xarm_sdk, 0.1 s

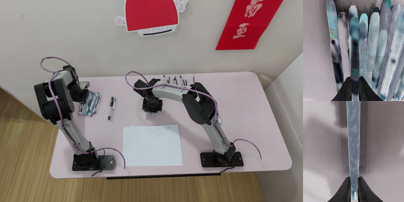R 273 18 22, -1 0 -100, -13 -99 0, 8. L 344 416 33, -2 -1 -100, -13 -99 1, 8. Camera -160 25 934, 48 0 -88, -2 -100 -1
right.set_servo_cartesian([272.7, 18.0, 22.4, 179.9, 0.8, -7.6])
right.set_gripper_position(73)
left.set_servo_cartesian([344.2, 415.8, 33.0, 179.2, 0.9, -7.4])
left.set_gripper_position(72)

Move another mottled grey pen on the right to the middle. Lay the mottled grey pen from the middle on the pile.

right.set_servo_cartesian([269.9, 16.3, 12.4, 178.3, 1.2, -7.6])
right.set_gripper_position(33)
left.set_servo_cartesian([344.1, 415.9, 32.2, 179.4, 0.8, -7.6])
left.set_gripper_position(29)
